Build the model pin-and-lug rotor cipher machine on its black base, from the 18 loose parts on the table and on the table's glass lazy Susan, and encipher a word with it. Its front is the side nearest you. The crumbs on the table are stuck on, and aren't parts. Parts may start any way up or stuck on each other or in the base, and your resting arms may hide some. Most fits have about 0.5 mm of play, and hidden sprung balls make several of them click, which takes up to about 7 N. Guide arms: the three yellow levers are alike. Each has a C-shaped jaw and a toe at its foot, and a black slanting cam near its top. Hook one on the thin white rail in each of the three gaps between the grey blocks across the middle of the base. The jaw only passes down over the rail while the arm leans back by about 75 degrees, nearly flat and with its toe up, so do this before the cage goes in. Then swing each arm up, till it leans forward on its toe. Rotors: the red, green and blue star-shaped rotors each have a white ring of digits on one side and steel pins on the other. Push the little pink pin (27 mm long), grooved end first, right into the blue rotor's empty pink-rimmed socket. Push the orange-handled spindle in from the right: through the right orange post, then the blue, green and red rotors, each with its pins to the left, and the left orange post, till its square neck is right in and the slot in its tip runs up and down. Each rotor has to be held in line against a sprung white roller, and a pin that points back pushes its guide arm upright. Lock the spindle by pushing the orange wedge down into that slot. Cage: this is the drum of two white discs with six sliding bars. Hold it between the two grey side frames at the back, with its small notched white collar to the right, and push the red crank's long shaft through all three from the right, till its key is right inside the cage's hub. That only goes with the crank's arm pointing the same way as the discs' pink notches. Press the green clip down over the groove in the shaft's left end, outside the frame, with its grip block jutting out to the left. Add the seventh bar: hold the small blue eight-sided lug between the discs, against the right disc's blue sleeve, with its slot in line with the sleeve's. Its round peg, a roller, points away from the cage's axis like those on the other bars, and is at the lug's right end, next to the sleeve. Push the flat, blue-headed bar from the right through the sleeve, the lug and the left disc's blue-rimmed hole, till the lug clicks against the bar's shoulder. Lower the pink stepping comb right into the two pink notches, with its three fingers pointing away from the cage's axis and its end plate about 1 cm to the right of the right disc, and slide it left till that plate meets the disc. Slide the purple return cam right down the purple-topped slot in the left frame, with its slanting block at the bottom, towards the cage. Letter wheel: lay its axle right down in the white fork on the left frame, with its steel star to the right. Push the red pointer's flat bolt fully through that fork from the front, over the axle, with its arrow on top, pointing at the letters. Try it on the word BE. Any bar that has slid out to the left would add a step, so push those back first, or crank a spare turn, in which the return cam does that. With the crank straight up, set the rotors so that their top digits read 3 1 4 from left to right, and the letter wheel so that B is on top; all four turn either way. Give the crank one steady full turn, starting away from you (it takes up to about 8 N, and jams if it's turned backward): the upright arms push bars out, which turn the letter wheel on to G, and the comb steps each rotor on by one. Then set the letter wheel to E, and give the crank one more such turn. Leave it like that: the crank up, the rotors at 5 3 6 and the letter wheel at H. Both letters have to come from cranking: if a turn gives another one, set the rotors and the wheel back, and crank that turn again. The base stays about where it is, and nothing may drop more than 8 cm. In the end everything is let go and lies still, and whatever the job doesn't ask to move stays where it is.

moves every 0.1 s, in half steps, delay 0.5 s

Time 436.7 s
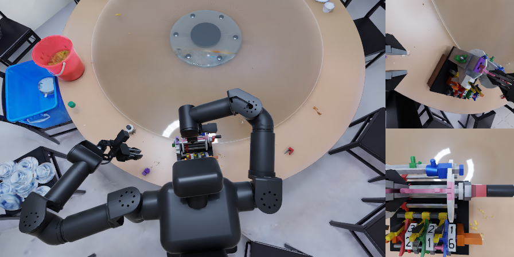C571 R497770329502600500509500400006e554672328 L426764308565576505545467417024e372685231

R494498500
R494498500
R494498500
R494498500
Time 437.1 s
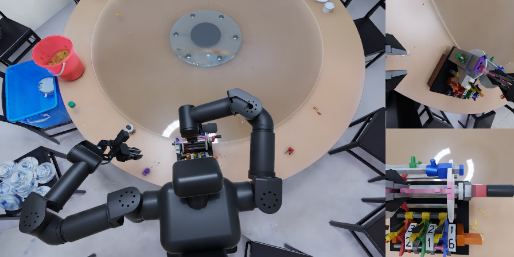C571 R497770329502600500509500400006e554672328 L426764308565576505545467417024e372685231

R494498500
R496500500502502502520 L509500518506508498524
R500500500502502502520 L517498536512516498524
R506502500500500500516 L533498545514522494515
R506502502 L546498551518524489500
R504502502 L535500539514518492500
R504488502 L539502533512516490500
R504472500 L551500538514518486500
